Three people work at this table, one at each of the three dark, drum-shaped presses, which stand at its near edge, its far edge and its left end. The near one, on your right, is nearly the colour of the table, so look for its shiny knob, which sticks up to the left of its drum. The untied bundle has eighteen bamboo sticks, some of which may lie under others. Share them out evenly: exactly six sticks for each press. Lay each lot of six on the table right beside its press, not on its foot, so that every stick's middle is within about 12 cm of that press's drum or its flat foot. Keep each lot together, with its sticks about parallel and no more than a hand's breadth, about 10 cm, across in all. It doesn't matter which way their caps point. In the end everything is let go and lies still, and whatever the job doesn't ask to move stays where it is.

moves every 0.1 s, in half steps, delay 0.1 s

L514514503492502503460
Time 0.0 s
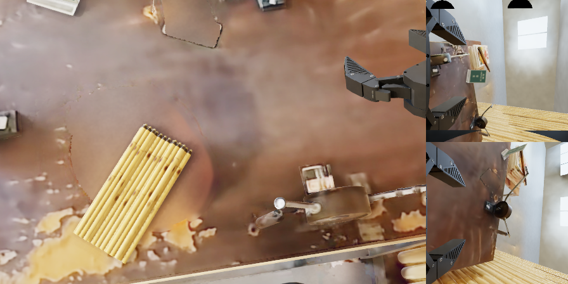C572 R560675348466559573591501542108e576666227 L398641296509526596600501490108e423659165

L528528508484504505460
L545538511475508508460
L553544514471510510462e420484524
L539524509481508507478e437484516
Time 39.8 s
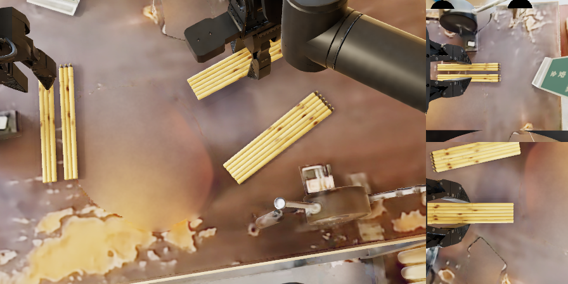C572 R515708358497600506451494587047e575622290 L424691338500600499599500512031e398610265

R537498541502510500500
R535504537502512500500
R539510545502516502500
R537508539502514500500
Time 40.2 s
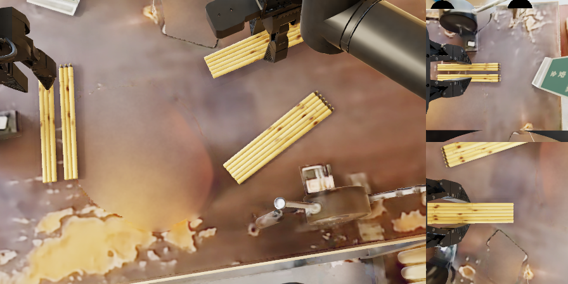C572 R525709368497600507461492592047e574621291 L424691338500600499599500512031e398610265

R522520524
R511534517
R509532509
R506522498
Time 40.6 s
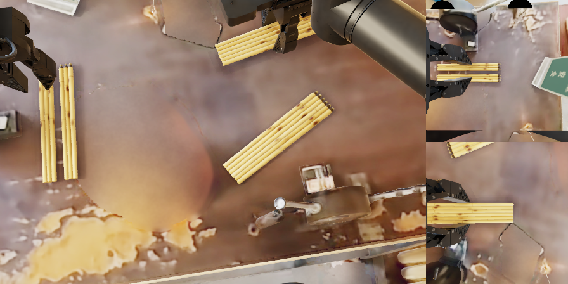C572 R528712372497600508464491593047e571622291 L424691338500600499599500512031e398610265

R498510498500498500514
R500508498500498500511
R500506498500500500508
R500506498
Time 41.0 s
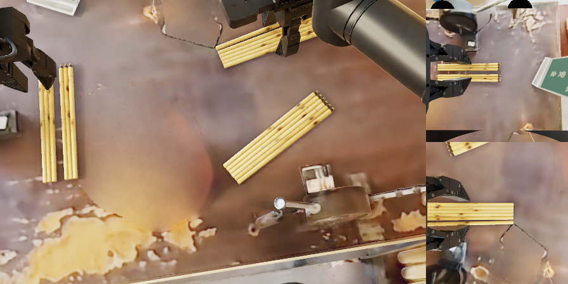C572 R528714373497600508463491593057e570622291 L424691338500600499599500512031e398610265

R500506498
R500504498
R500504498
R500478498
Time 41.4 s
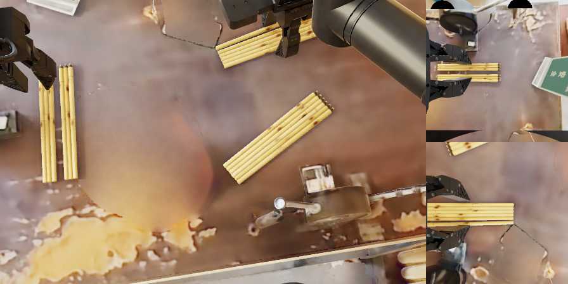C572 R528714372497600508463491593057e570622291 L424691338500600499599500512031e398610265

R500452496
R499422486
R498404476
R498412476
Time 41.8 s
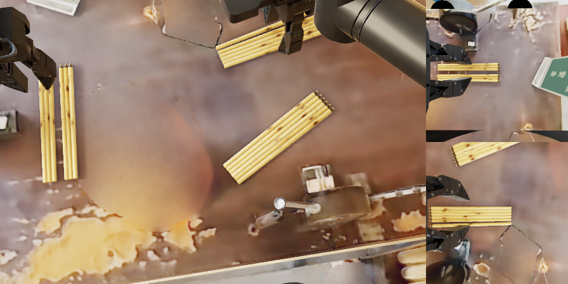C572 R528704369497600507464492593057e576620291 L424691338500600499599500512031e398610265

R497428480e535490490
R499460490e517500493
R496486496
R502500498
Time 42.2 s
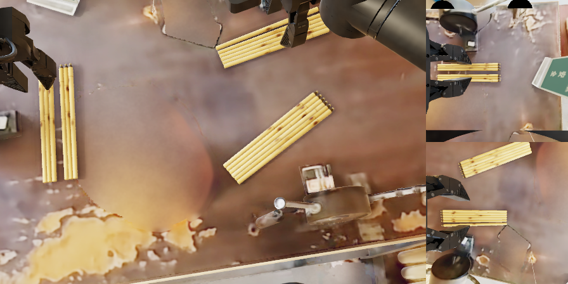C572 R528693366497600508463491592057e582617290 L424691338500600499599500512031e398610265

hold
hold
hold
hold
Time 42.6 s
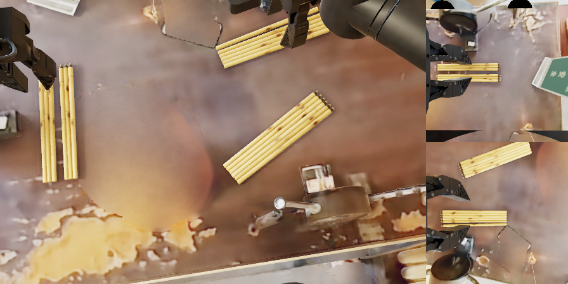C572 R528693366497600508463491593057e582617290 L424691338500600499599500512031e398610265

hold
hold
hold
hold
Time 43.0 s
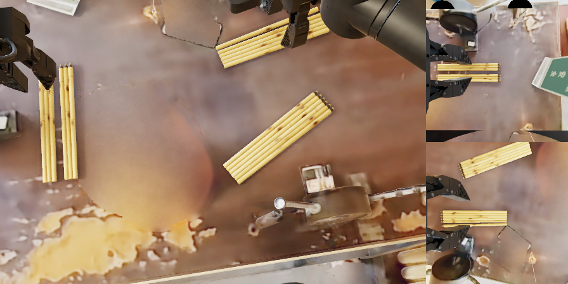C572 R528693366497600508463491593057e582617290 L424691338500600499599500512031e398610265

hold
hold
hold
hold
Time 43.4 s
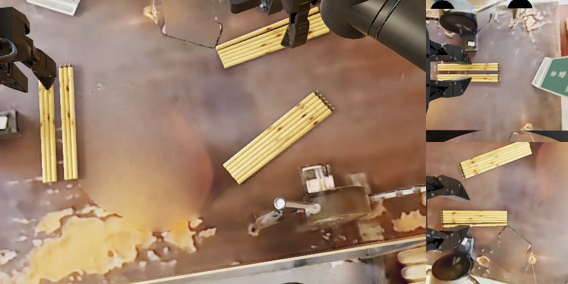C572 R528693366497600508463491593057e582617290 L424691338500600499599500512031e398610265

done
